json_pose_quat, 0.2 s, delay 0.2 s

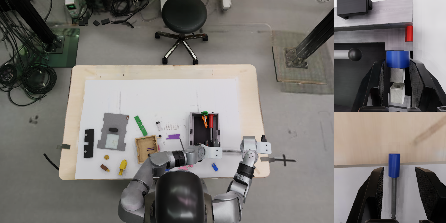R 217 -338 55, -3 -28 -96, -100 5 1, 34. L 226 -166 26, 20 -48 -86, -97 4 -25, 25. Camera 65 38 1115, 31 -1 -95, -1 -100 1
{"right": {"position": [0.217, -0.338, 0.055], "rotation": [0.109, 0.683, -0.716, 0.094], "gripper": 0.034}, "left": {"position": [0.226, -0.166, 0.026], "rotation": [0.091, 0.644, -0.716, 0.253], "gripper": 0.025}}

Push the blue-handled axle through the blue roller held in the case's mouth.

{"right": {"position": [0.221, -0.344, 0.033], "rotation": [0.105, 0.686, -0.713, 0.098]}, "left": {"gripper": 0.000}}
